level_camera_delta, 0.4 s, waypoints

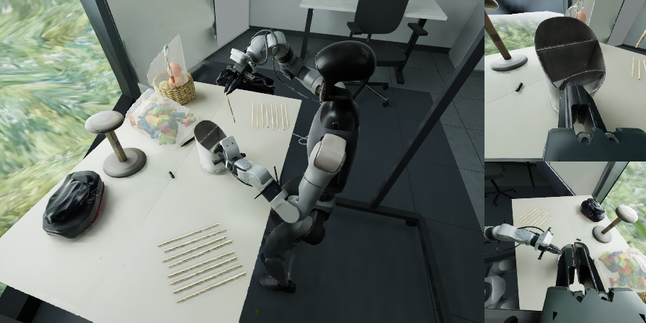R -45 427 714, -60 52 -60, -77 -18 61, 3. L -83 640 669, -56 22 80, 82 0 57, 0. Camera 757, 0 72 69, 100 0 0

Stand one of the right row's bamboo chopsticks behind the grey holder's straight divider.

R425453499459511517497 L502507500498499497500
